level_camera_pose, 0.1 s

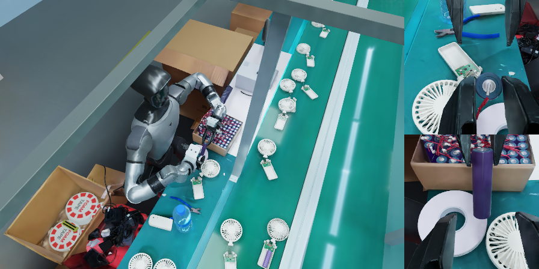R -14 977 534, 39 53 75, 88 2 -47, 42. L 14 973 590, -43 37 -83, -89 -2 45, 18. Camera 1128, 0 84 55, 100 0 0
R496744383539553575588502453042 L504743398457537417411498545018

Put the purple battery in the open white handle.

R497744383539553575588502453042 L504743397457537418411498546000
